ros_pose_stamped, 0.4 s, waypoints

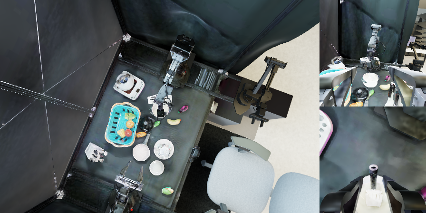R 31 -244 82, 6 -13 -99, -91 -41 0, 37. L 8 178 305, 2 -100 6, -99 -2 11, 61. Camera -52 -38 1478, 5 -11 -99, -93 -36 0
right_pose: {position: {x: 0.0309, y: -0.2445, z: 0.0823}, orientation: {x: 0.838, y: -0.541, z: 0.063, w: 0.038}}
right_gripper: {position: 0.0369}
left_pose: {position: {x: 0.0079, y: 0.1778, z: 0.3052}, orientation: {x: 0.516, y: -0.453, z: 0.491, w: 0.535}}
left_gripper: {position: 0.0608}

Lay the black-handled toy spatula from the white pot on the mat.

right_pose: {position: {x: 0.0308, y: -0.2495, z: 0.0761}, orientation: {x: 0.836, y: -0.542, z: 0.068, w: 0.047}}
right_gripper: {position: 0.0361}
left_pose: {position: {x: 0.0079, y: 0.1778, z: 0.3053}, orientation: {x: 0.516, y: -0.453, z: 0.492, w: 0.535}}
